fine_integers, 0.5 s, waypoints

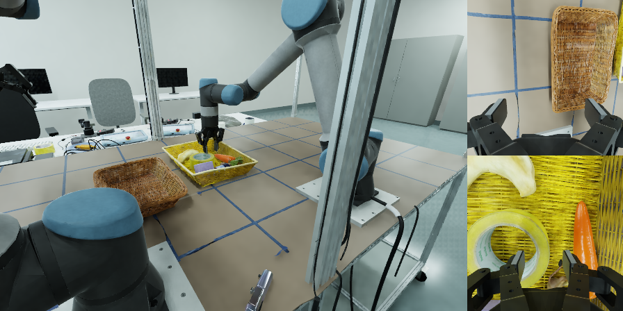R 503 -88 86, 0 0 -100, 1 -100 0, 44. L 406 501 327, 0 -36 -93, 1 -93 36, 85. Camera -343 355 440, 77 -52 -38, -56 -83 0
50300,-8786,8581,31387,150,58,4374,40637,50098,32669,27687,202,-5,8469

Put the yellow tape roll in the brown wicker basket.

50148,-8812,5332,31433,146,-43,4366,40625,50092,32626,27699,130,-12,8492
